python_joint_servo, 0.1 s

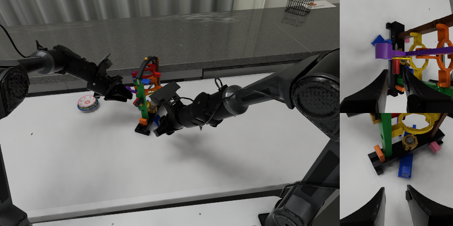R joints 38 94 -41 54 0 -53, 308 -44 71, 51 39 -77, 61 -79 1, 27. L joints -9 120 -91 -55 61 34, 424 77 99, 12 -71 -69, -34 -68 64, 22. Camera -172 -31 582, 72 -4 -70, -9 -99 -4
right.servo_j([0.658, 1.633, -0.712, 0.948, -0.008, -0.921])
right.gripper.move(0.027)
left.servo_j([-0.164, 2.100, -1.591, -0.960, 1.064, 0.600])
left.gripper.move(0.022)

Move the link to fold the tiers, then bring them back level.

right.servo_j([0.699, 1.650, -0.662, 0.754, -0.217, -0.648])
left.servo_j([-0.113, 2.064, -1.573, -1.006, 1.095, 0.632])
left.gripper.move(0.023)
